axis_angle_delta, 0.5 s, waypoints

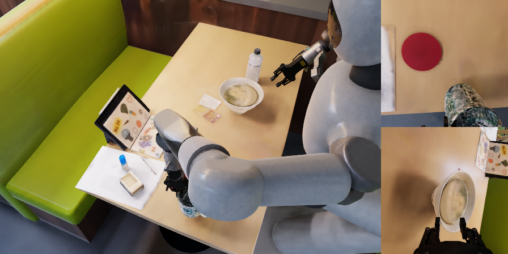R 221 -354 171, 60 43 -67, 67 18 72, 35. L 397 252 107, -16 16 -98, -99 -8 15, 5. Camera 184 667 987, 25 -60 -76, -92 -39 0

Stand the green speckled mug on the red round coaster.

right position: 0.0 0.0 0.0; rotation: 0.31 -0.71 -0.63 0.1; gripper: 3.6
left position: 3.1 -6.2 0.3; rotation: 0.00 -0.01 -1.00 31.7; gripper: 0.0
